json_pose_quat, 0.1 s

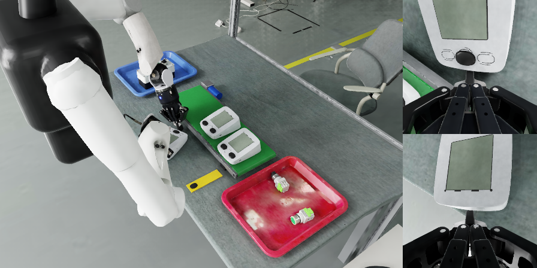R 208 -16 32, 7 41 -91, 45 -83 -34, 0. L 346 63 18, 10 -40 -91, -43 81 -40, 0. Camera -60 -775 870, 37 62 -69, 86 -52 0
{"right": {"position": [0.208, -0.016, 0.032], "rotation": [0.195, -0.953, -0.218, -0.082], "gripper": 0.000}, "left": {"position": [0.346, 0.063, 0.018], "rotation": [0.003, -0.227, 0.950, -0.212], "gripper": 0.000}}

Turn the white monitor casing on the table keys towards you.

{"right": {"position": [0.212, -0.014, 0.032], "rotation": [0.195, -0.952, -0.219, -0.083], "gripper": 0.001}, "left": {"position": [0.342, 0.060, 0.018], "rotation": [0.002, -0.227, 0.950, -0.214]}}
